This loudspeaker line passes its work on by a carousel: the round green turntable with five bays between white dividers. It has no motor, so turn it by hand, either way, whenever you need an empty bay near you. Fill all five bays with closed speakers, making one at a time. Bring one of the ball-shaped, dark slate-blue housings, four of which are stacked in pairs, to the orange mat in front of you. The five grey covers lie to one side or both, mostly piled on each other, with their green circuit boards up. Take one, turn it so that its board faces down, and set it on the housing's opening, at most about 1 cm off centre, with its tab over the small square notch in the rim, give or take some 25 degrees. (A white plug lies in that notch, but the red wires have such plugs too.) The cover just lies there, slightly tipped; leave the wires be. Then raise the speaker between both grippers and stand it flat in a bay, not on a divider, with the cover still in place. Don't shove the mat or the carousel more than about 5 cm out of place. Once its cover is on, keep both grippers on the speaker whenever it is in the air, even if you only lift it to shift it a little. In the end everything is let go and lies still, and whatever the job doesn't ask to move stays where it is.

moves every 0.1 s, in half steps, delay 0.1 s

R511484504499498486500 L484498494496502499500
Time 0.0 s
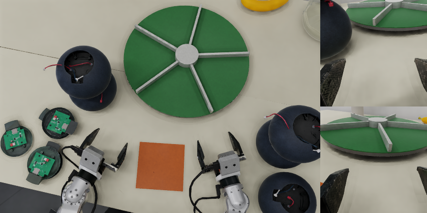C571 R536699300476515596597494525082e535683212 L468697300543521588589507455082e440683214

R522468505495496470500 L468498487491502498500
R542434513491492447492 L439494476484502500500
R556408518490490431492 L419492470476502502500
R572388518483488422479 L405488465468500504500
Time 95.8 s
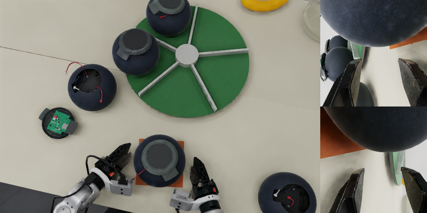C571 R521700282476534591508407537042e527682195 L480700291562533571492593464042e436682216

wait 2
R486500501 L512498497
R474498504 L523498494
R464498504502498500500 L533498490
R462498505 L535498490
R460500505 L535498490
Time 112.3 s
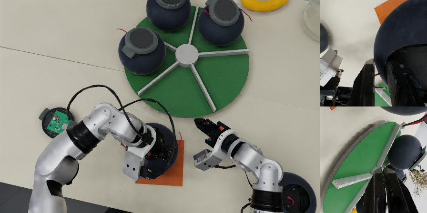C571 R523685307444555562438423513000e552664237 L505683281549585479429552548011e448651273

R519486493 L518518463485518495490
R516488498 L512524481488508495490
R515490501 L507516494495500495490
R515490503 L507504496494498493490
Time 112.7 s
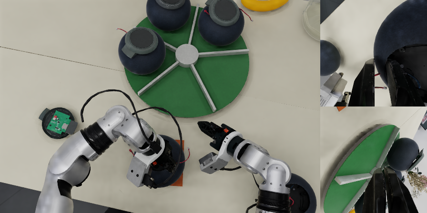C571 R524684305442555560437423510000e553662237 L508686275546583468436556553011e453652273

R515490503 L505500497495498495516
R515490503 L505498497493498497516
R511492502 L505500495493498497513
R506496501 L504500493493500497500
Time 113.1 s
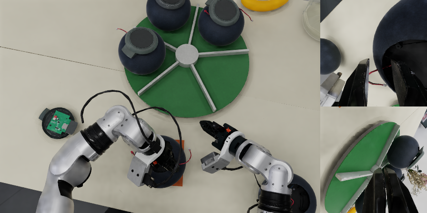C571 R525683305443555561437423510000e554662236 L508687276547583469437556553024e453653273

L504500493493500497500
L503498495
hold
L489474507
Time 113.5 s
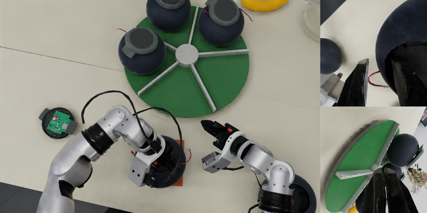C571 R526682305443554562438422511000e554662236 L509687275548581467437558551025e453653273

L475450516500498498500
R498500499498498499500 L465438525496488499500
R495498495498496499500 L464444523490478500500
R487498491497490495500 L466468531480456501500
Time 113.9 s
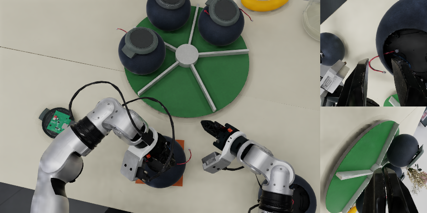C571 R526683305443555561438422511000e554661236 L504679279550581468435559548025e449648274

R478496487496484493500 L466488537472436503500
R474494484494480493500 L467504541467424502500
R473496482492480494500 L469504542467420502500
R475498481492482494514 L469504542471420499505
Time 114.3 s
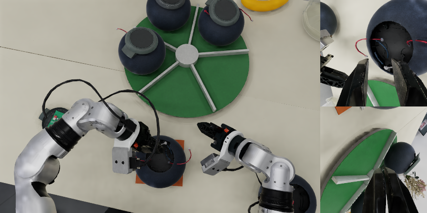C571 R523682303440558555435425508000e554660238 L497677285558578476422562511025e438647272

R475498481492482494506 L467504545471418499505
R475498483494482493500 L465506543472418496508
R475498483494482493500 L463508544474418496506
R475498483494484493506 L461510542476418493509
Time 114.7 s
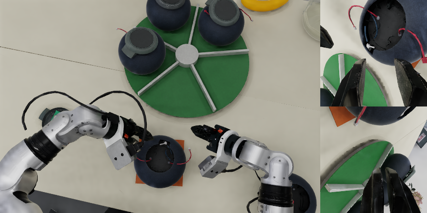C571 R519681300436562546432427504002e554658240 L491680291566575492428559462033e427647266

R473496482493484496506 L459510543476416493506
R473496482493484496506 L456512541477416491508
R471496482493482496500 L454512542479416491506
R474498484493484496500 L452514538481416490508
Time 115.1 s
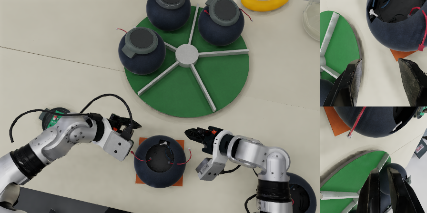C571 R515680297435565538429429500008e553656242 L484683297567573513459552425043e420647260

R474498484493484496500e499480513 L450514539481414490506
R471498482493484496505e499480513 L445514538483414488508
R474500484493484496505 L443514536485414487506
R471500482493484497506 L440514535489414486508
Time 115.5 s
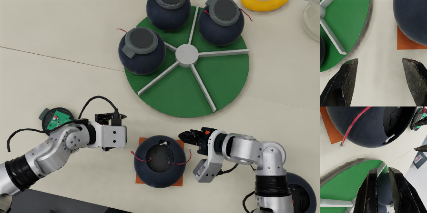C571 R511679295433568530428431496012e553653244 L477686303560572536505542409053e417648257

R474498484493486496500 L440514533488414484506
R473498482491486496505 L441514528490416482508
R472498484491486496500 L437510527492414483505
R472500484491486498500 L436508523494414483508
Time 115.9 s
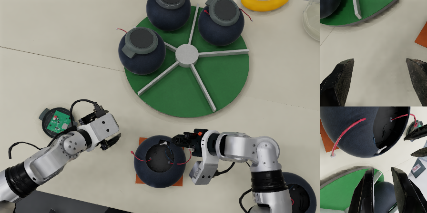C571 R508679292433571522426433493018e552651246 L468690307543571556553530421062e417654254

R472500484491486498500 L433508522496414482506e533580482
R474498484493486497505 L428510519496414482508e542582480
R473498482493486496505 L424510516498412484506
R473498482491486496500e491478514 L419508513499412488505
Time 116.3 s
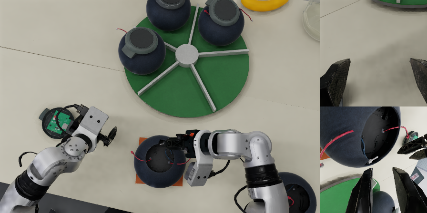C571 R504679289433573513426433491022e550649248 L460692310521569569588518456072e424667251

R471498482491486496500e488478517 L424510508499414488500
R471500482489486496500 L423510504501414487500e538534485
R475502483489488498500 L424512500501414487500e534528486
R473502482489486498500 L427508497504412489500
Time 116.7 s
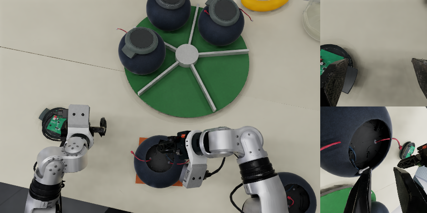C571 R499678287433575504426434488023e548646251 L449694312491569572600508505075e433676248

R474500484491488496500 L435506495504414491500
R474500484491488496500 L428498492507412496500
R474500484491488496500 L428496490508412500500
R476502485491490496500 L435494487507422503500
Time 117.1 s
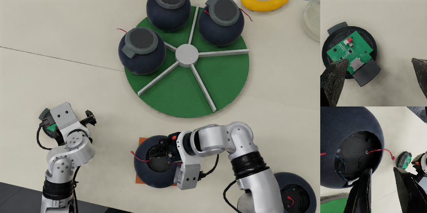C571 R495678284435575495426435487023e546645253 L438695312462570561585500553075e441680248

R478500487491490496500 L441492487505432505500
R486500491493494497500 L456492488504452507500
R488500495496494499500 L467494489502468508500
R493500497 L480494494500484510500
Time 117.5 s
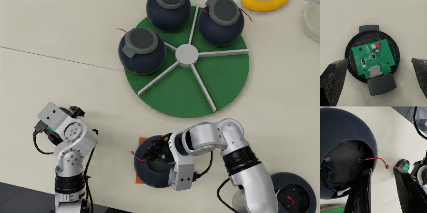C571 R492678281436576488425435486023e543644255 L430694310443569545560498580075e448680250

R496500499 L493494497502494508500e513500503
R498500500 L498494500501500506500
R499498502 L500492500501502506500
L499490502502502508500
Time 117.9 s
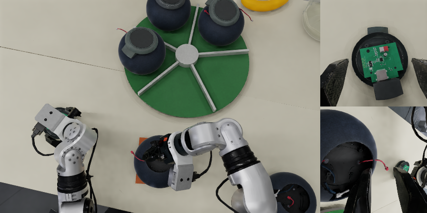C571 R491678281436576487426435486023e543644255 L428695309440569541555499584075e450680250

L501490504502502508500
L503492503
L500494502
hold
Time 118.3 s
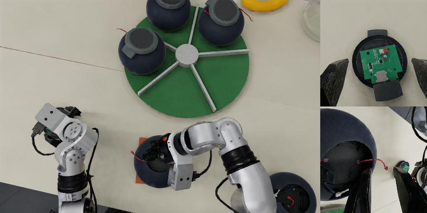C571 R491678281436576487425435485023e542644255 L428694309439567541555499583075e450680251

hold
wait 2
R501512498500506500500 L495512503
R503526495500510498500 L490522509
R493538496501510498500 L486534510
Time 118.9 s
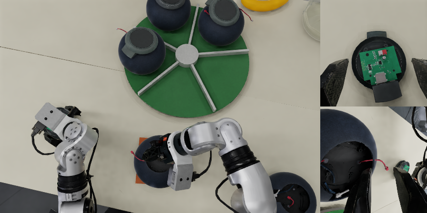C571 R491679281436576487425435487023e542644255 L428694310438566542556499583075e450680250

R479540499 L485540508e509504496
R473540500 L487540507e513504495
R473538498 L485540506
R486526501 L486524503
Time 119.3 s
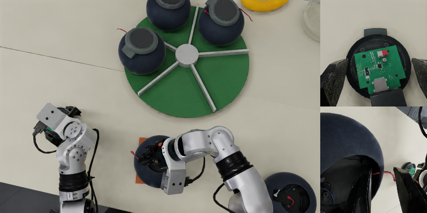C571 R488686280436576489424435489023e543649254 L426700312438566542556499583075e451681250

R494512501 L494516501
R500504502502500500476 L495506497500500498465
R500502502500500500476 L497504497498500499465
R498500500500500502488 L497504497498500499477
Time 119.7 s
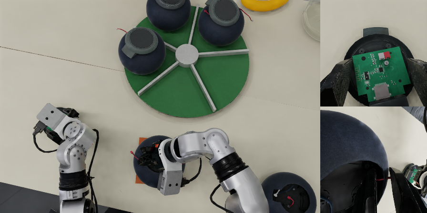C571 R487688280437577490424436489013e541651254 L425702312438566542556500583061e450681250

R498500500500500502488 L500504498500498500481
R498500500500500502488 L500502500500500500481
L500502498500500500481
R498484500 L501484498
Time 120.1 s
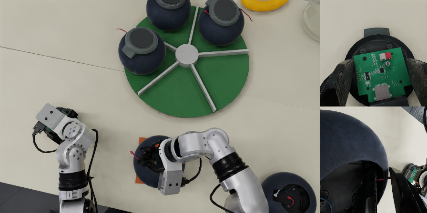C571 R487688280437577490424436488012e541651254 L425702312438567542556499583060e450681250

R498466499 L501466498
R498452499 L500452500
R497446497 L500448502e522488524
R495462497500498502489 L500466500e523490517
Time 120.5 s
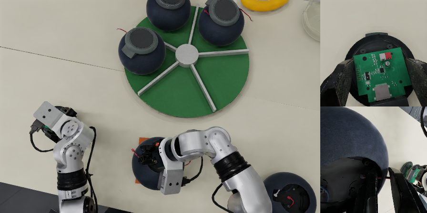C571 R487684280437577490423437489011e542649254 L425697312439567542557500582060e451680251

R498478499500500502489 L497484497
R498488499500500502489 L493494497
R500488500 L502496501
R500490500 L503496503
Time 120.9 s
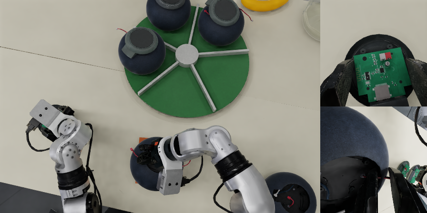C571 R487682280437577490423437489011e543647254 L424694312439567542556500583060e453679253

R500490500 L503496503
R498492500 L503496503
R498494500
hold
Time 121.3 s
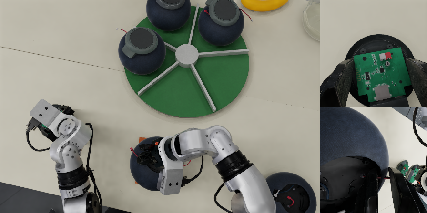C571 R487681280437577490424436489011e543647254 L424694312438567542556500583060e453679253

hold
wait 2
R504498507495516495490 L511496502508504500490
R505496513491532488490 L522492505517510502490
R509498520489552480490 L532486505528518504490
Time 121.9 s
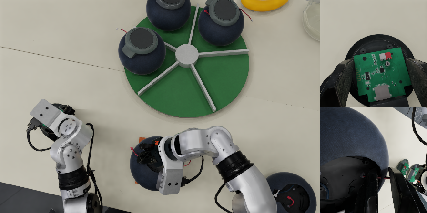C571 R487680281438578493422437493011e544646254 L426694312439566545557498582060e453679252

R507502523489564478490 L537480508534520506490
R510504526493572477490 L541474509539524507490e506522447
R513506528497576480490 L543470508541524507490
R518506531504578483490 L539470507543524506490
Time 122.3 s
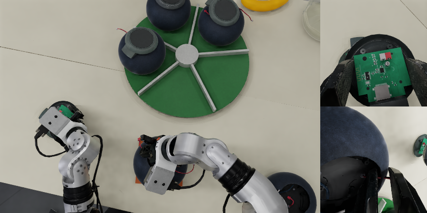C571 R489680284448585509419448527011e548644252 L432691313444554563567485572060e454683244

R520506534510580483490 L536468506542524504490
R525508537518580488490 L538468505544528502490
R525506537522580491490 L538466503544528502490
R522508532523564494490 L528472504535524502490
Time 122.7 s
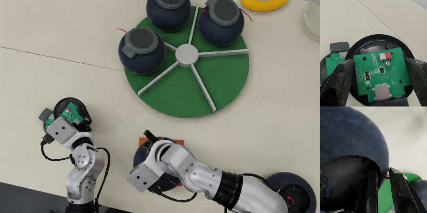C571 R491681289465588532434453558011e547645252 L439687314455535582578470555059e452686235

R519512526520548497490 L519476502529518501490
R513520522516528498490 L506486501516508500490
R506530515512512499490 L500496498506502501490
R502520510508504500490 L493502497
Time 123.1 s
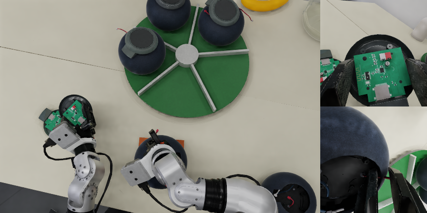C571 R494685291477586546449449570011e544647254 L443683314464521591583462542059e451686230

R503506512508502498490 L493506497
R498496511508500500516 L493506497
R500496510508500500516 L493506497
R500496510506502501512 L493504497
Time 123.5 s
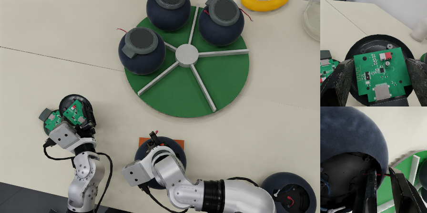C571 R494687291477585547450449570018e544649253 L443683314464521591583462542059e450686230

R502498508 L495504497
R501500506 L496504499
L498502499
hold
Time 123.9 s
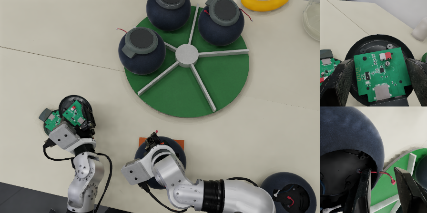C571 R494686292478584549450447568025e544649253 L442684314464522591583463542059e450686230

R505474486
R512446472
R513432470499502513500 L508494498505506497490
R510438475498506525500 L516488498511512493490
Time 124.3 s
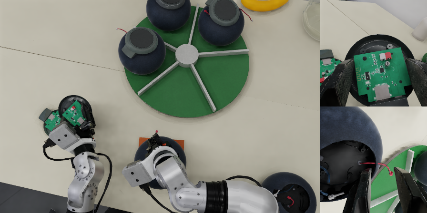C571 R495681291478584550451446569025e545648253 L442684314464522591583463542059e450686229

R506460490491518549500 L536476496525526484490
R502474501487528565500 L552466494533536476490
R501480512484534578508 L562460492538542470490
R500474516484534578508 L564454491538542468490
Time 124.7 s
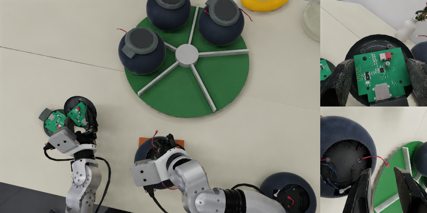C571 R497676289461578549478441577026e550653247 L447681313479512597584452524059e449686225

R497474515482532578511 L562456492536542469490
R499476515478532579507 L559458490535542467490
R500478510474528580510 L557462489533540467490
R502478508472526581507 L556466487529540468490
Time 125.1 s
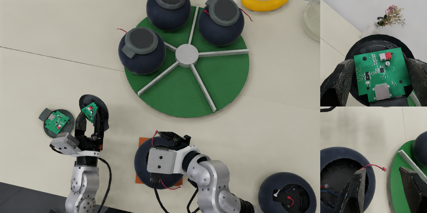C571 R497674291438561550522452585039e548665239 L457674312504492600576436492059e448686222

R499480504468520580510 L556466487528540469490
R498480500463516579507 L556468487527540467490
R497482497461510579509 L554468485527540467490
R496484493457504578506 L554466485525540467490
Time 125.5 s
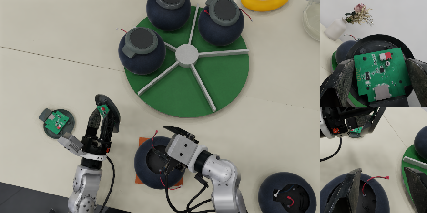C571 R498671293423537552551487585051e542675233 L467668309523473593559428464059e448686222

R494486491455498579507 L554468485523540468490
R493484489453492577500 L554468485523542468490
R490484486450486576500 L554470483524542470490
R490484486448480576500 L556470483522542470490
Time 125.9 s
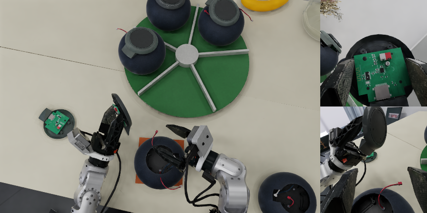C571 R499669293413512548549533580058e535678232 L476662307537453580535427441059e449686226

R490482484449474572500 L554472483520542471490
R490480484452470567500 L552474484518540473490
R488482484464474550500 L538482487513532478490
R487484487475478535500 L526488490508522484490
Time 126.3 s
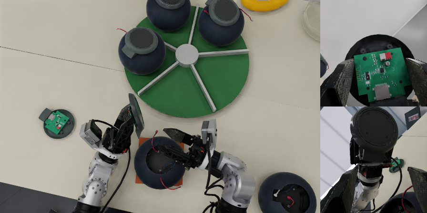C571 R499668292409489540521571568059e532678235 L485657305546438563509432427059e451686231

R487488487490484519500 L515494494504512491490
R487488489498488509500 L508496498503506493490
R487490491503492503500 L504496499
R487490491503492503500 L504496499
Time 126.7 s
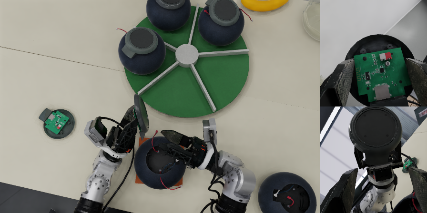C571 R499667291409482537510578562059e532677236 L487656304548434558501435424059e451686234

R487490491503492503500 L502494500
R487490491505492503500 L502494500
R490492492504494501500 L502496500
R493494496
